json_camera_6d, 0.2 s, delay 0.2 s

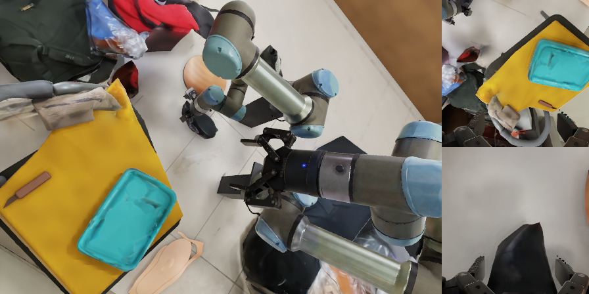R -157 -163 1331, -43 13 89, 67 -62 41, 87. L 33 34 539, -80 -6 60, -26 93 -25, 88. Camera 1247, 43 -13 -89
{"right": {"position": [-0.157, -0.163, 1.331], "rotation": [-0.606, -0.775, -0.180, 0.668, -0.619, 0.414], "gripper": 0.087}, "left": {"position": [0.033, 0.034, 0.539], "rotation": [0.545, 0.362, 0.756, -0.265, 0.930, -0.254], "gripper": 0.088}}

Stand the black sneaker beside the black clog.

{"right": {"position": [-0.128, -0.173, 1.276], "rotation": [-0.600, -0.780, -0.176, 0.674, -0.612, 0.415], "gripper": 0.087}, "left": {"position": [0.033, 0.034, 0.539], "rotation": [0.545, 0.362, 0.756, -0.265, 0.930, -0.254], "gripper": 0.088}}
